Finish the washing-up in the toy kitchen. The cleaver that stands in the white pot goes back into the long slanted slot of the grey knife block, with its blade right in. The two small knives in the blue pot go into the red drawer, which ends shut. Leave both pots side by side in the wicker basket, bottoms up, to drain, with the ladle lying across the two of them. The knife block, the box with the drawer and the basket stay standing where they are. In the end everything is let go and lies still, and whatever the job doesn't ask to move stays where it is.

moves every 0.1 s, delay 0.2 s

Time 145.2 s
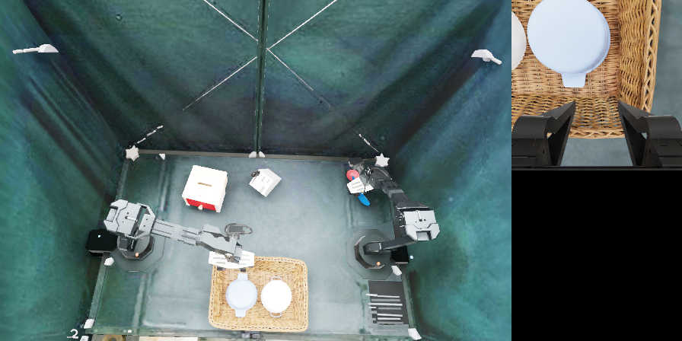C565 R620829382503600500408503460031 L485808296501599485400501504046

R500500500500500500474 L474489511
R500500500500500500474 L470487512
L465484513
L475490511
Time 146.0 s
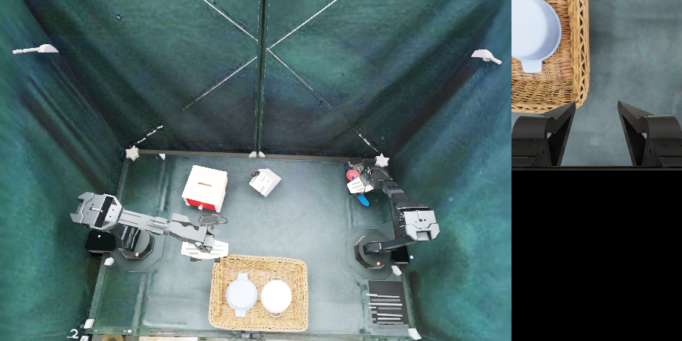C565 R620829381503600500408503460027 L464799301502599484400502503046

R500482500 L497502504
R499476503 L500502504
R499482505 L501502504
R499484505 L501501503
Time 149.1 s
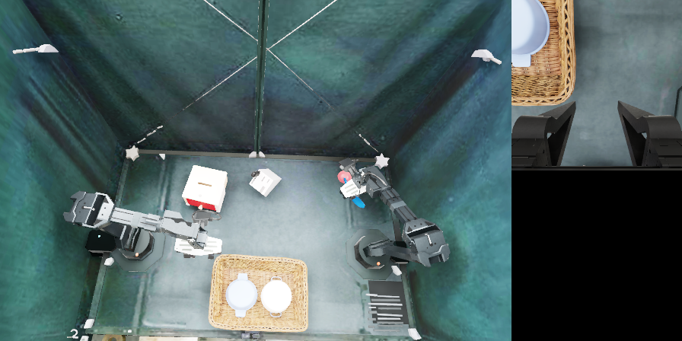C565 R605812371504600501416504446027 L460798304501599485400501503046

R471499468498490498490
R480501476498492499490
R483501475497492498490
R481501472497493497490
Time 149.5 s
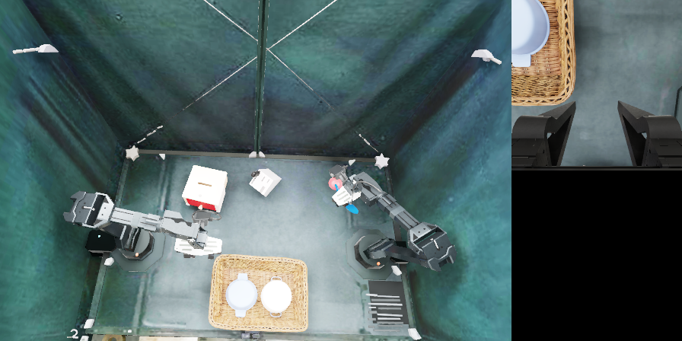C565 R596810363504600501421504438027 L460798304501599485400501503046

R474499467497490498490
R482501476498492498490
R484500477498493498490
R481498474498493498490
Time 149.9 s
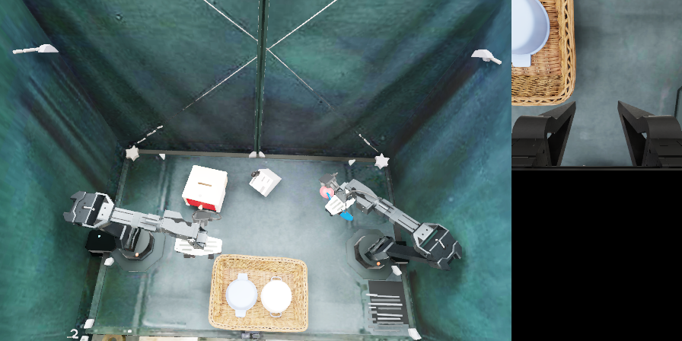C565 R588809354506600500428504431027 L460798304501599485400502503046

R475496468498490498490
R482497478499492499490
R482498478499492498490
R479498475499493498490
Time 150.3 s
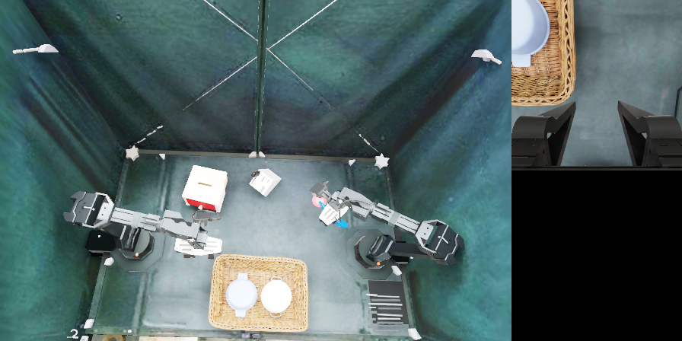C565 R581808345507600499435504424027 L460798304501599485400502503046

R474497468499490498490
R483499477499492498490
R482498478499492498490
R478497477499493498490
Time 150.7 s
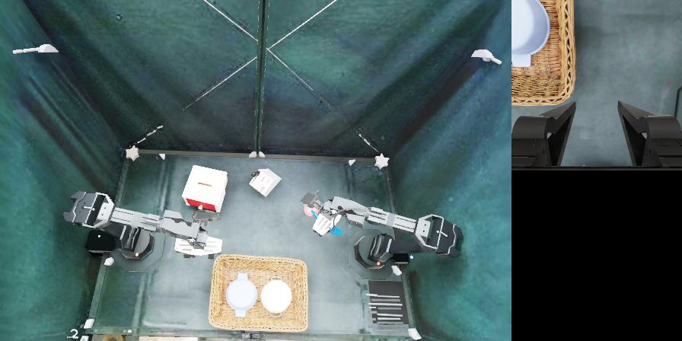C565 R574806336508600499442504418027 L460798304501599485400502503046

R472497471499490498490
R480499479499493498490
R480498479499493498490
R477497477499493498490
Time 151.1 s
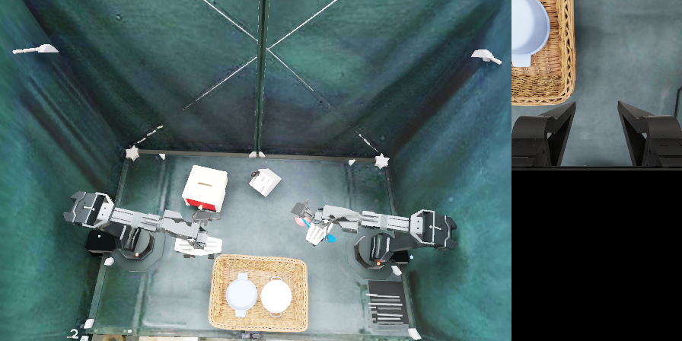C565 R566804328510600499451504413027 L460798304501599485400502503046

R472496471499490498490
R480498479499493498490
R481498478499493498490
R477498476500493498490
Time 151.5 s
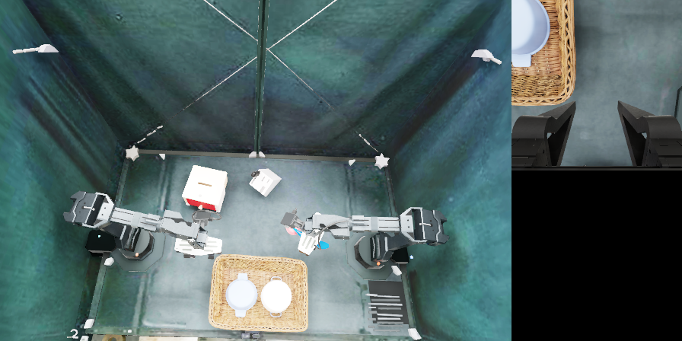C565 R558803321511599499458504409027 L460798304501599485400502503046

R472497470499491499490
R481498479500493499490
R481498480500493499490
R476496477499492499490
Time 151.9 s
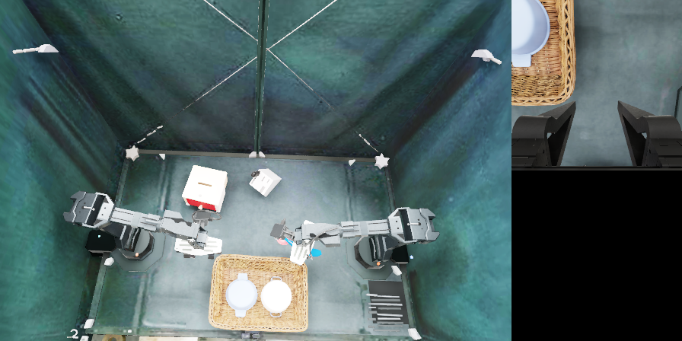C565 R549801312512599499468503405027 L460798304501599485400502503046

R471496472499490498490
R480498480500493498490
R481499480500493499490
R477498476499492499490
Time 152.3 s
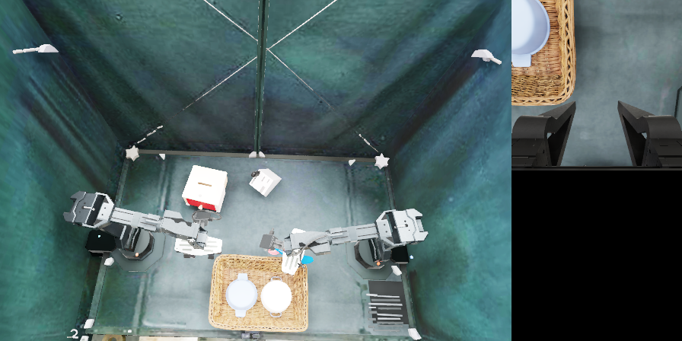C565 R541800304514599500476503403027 L460798304501599485400502503046

R472498471499490499490
R481499478499492499490
R481500478500492499490
R477500475500491499490
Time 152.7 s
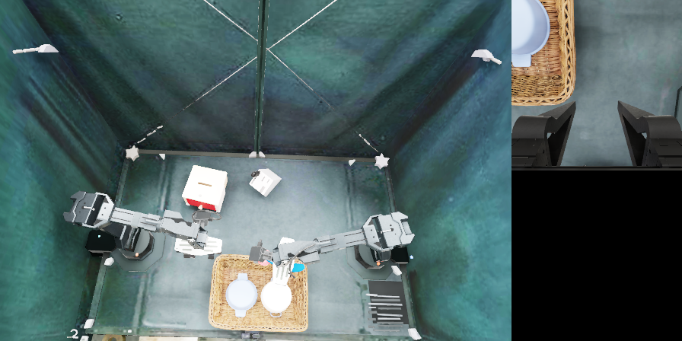C565 R533800297514599500484503401027 L460798304501599485400502503046

R474500470499489499490
R482500478499492500490
R482500478499493500490
R476499475499492500490
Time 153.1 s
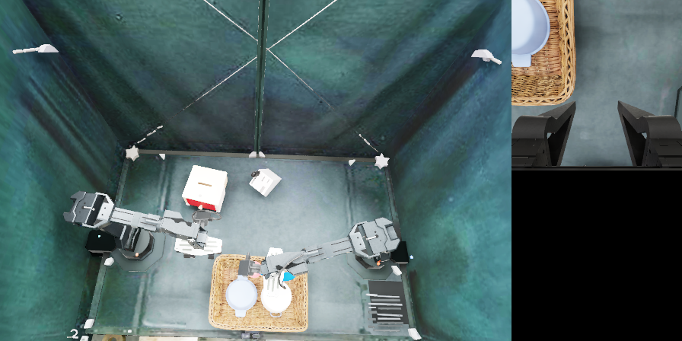C565 R524800287516599501496502400027 L460798304501599485400502503046

R472500470499489500490
R482499478499492500490
R485507481499493500490
R483515482499493500490
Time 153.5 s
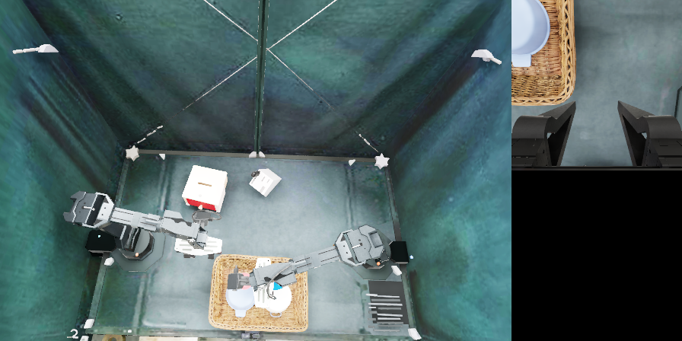C565 R516801279517599502505501400027 L460798304501599485400502503046

R487520487500495500490
R494518492
R499513496
R501511499
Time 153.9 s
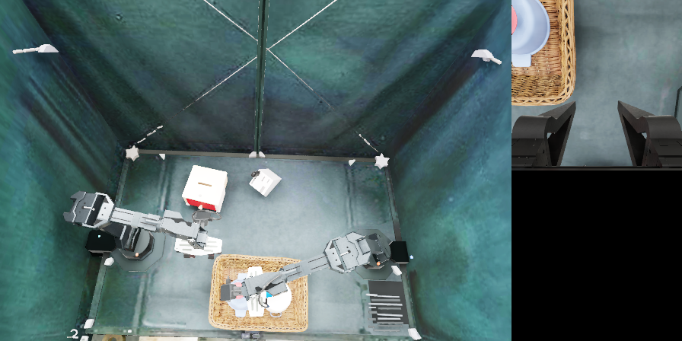C565 R511808274517598503510501401027 L460798304501599485400502503046

R502508499
R503504499
R503501500
R503501499
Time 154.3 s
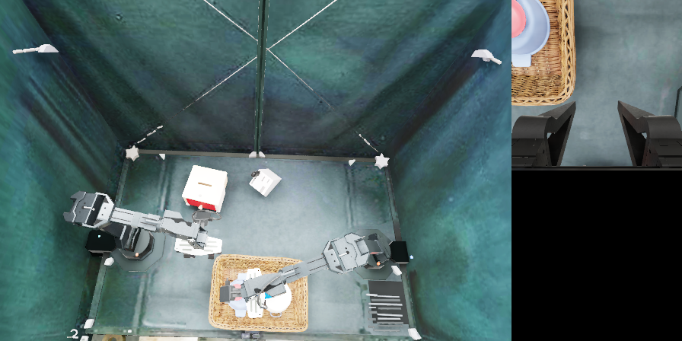C565 R511810274516599502510501401027 L460798304501599485400502503046

R503500499500499500516
R503500500500499500516
R503499500500499500514
R501497500
R500496500
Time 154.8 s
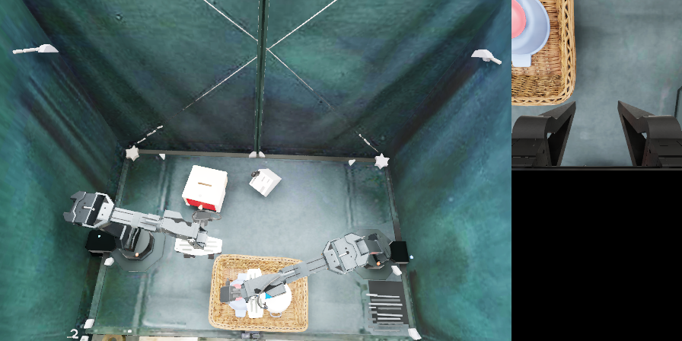C565 R512812274517598503511501401041 L460798304501599485400502503046

R501496500
R500496500
R500484500
R500471500
R509459503
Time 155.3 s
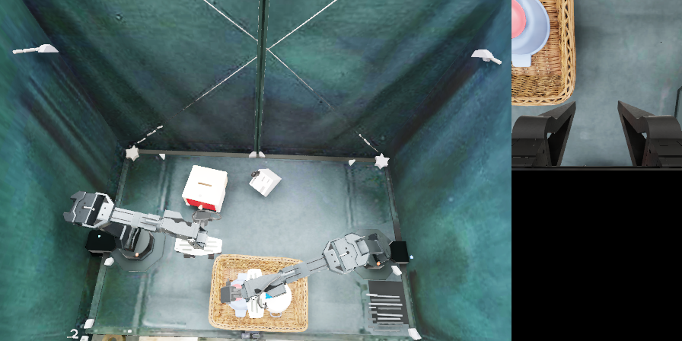C565 R512811274517598503511501401042 L460798304501599485400502503046

R519453507
R532453513
R542457518
R547461519
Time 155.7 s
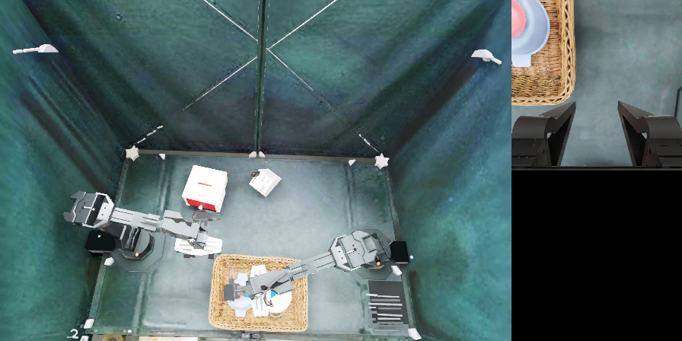C565 R518796276516599502512500401042 L460798304501599485400502503046

R548463520
R542469517
R535475516
R520489510
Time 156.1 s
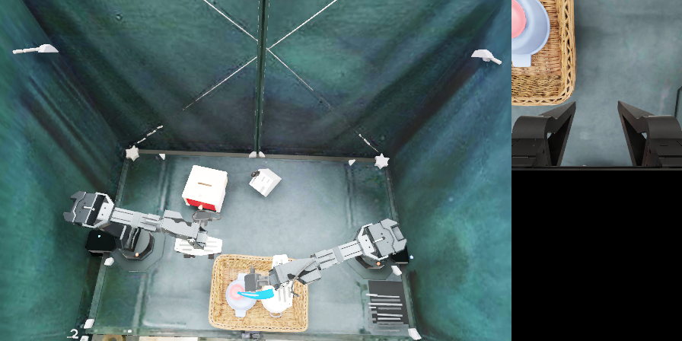C565 R535781282515599502512500401042 L460798304501599485400502503046

R508498506
R500504503
R498505502
R498505502
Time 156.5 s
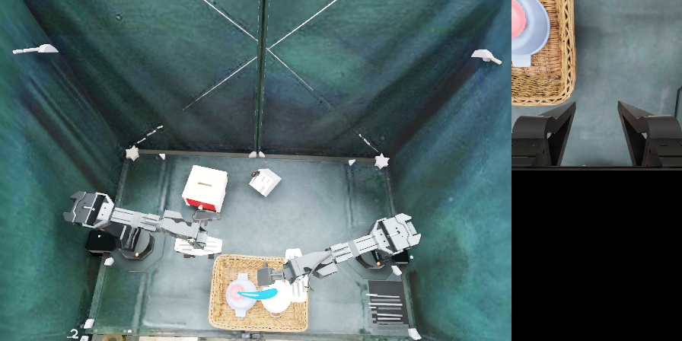C565 R540777284515599502512500401042 L460798304501599485400502503046

R498504502
R498504502
R498504502
R499503500
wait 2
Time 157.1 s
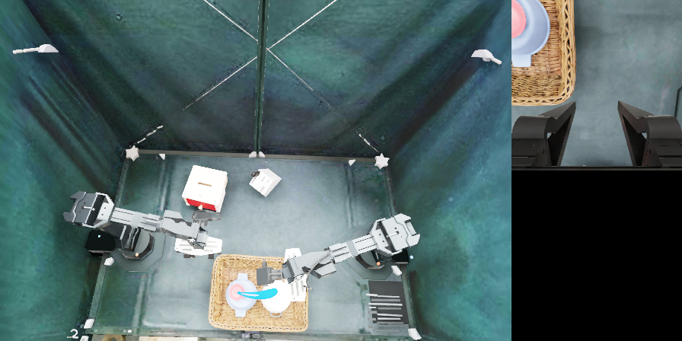C565 R540778284516599502512500401042 L460798304501599485400502503046

hold
hold
hold
hold
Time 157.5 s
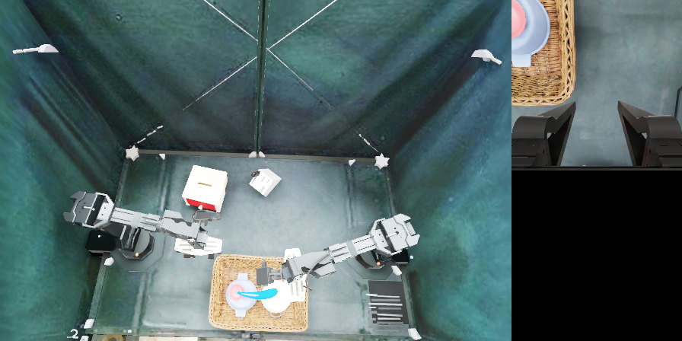C565 R540778284516599502512500401042 L460798304501599485400502503046

hold
hold
hold
hold
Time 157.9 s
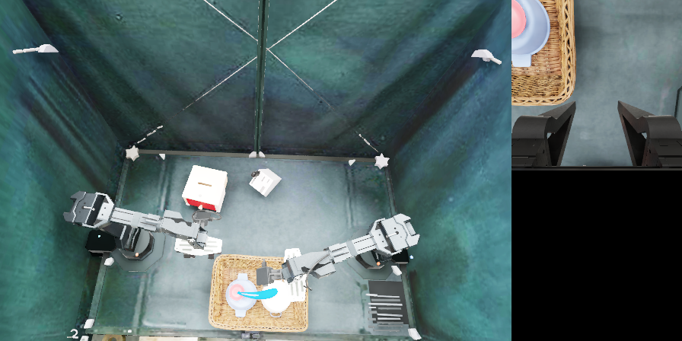C565 R540778284516599502512500401042 L460798304501599485400502503046

hold
hold
hold
hold
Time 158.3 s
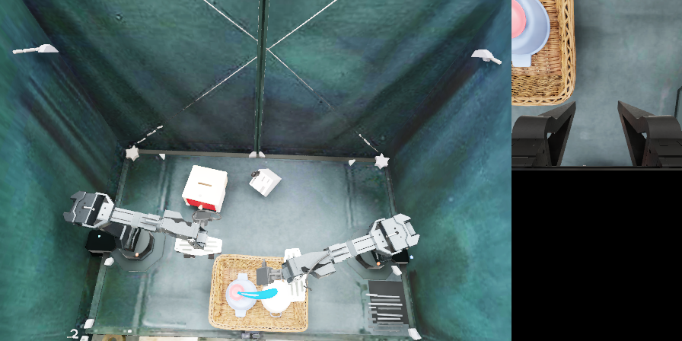C565 R540778284516599502512500401042 L460798304501599485400502503046

done
